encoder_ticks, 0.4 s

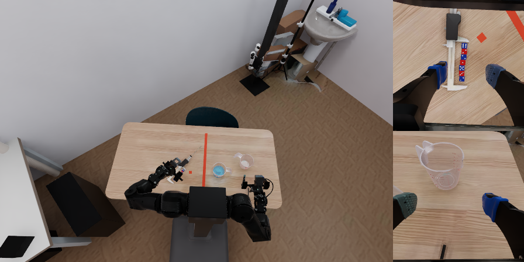R joints -26 35 12 79 29 14 15, 238 -304 101, 87 3 -49, 3 -100 1, 95. L joints -25 -64 57 99 -55 -6 32, 250 179 112, 35 -29 -89, -63 -77 0, 59. Camera -121 39 1347, 47 2 -88, 5 -100 0
1752,2446,2186,2946,2384,2212,2215,95,1767,1316,2697,3169,1423,1981,2415,59

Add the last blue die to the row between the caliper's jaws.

done
